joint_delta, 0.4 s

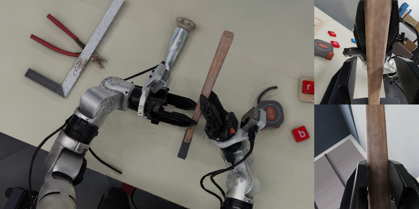R joints -31 -1 -1 16 57 21 55, 343 2 203, 43 67 61, 81 2 -59, 24. L joints -42 28 -7 14 -47 47 -67, 311 12 160, 8 -100 6, -82 -3 57, 45. Camera 104 12 941, 25 9 -96, 36 -93 0

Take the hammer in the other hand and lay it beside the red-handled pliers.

R500500500500500499501476 L499497494501502501502455
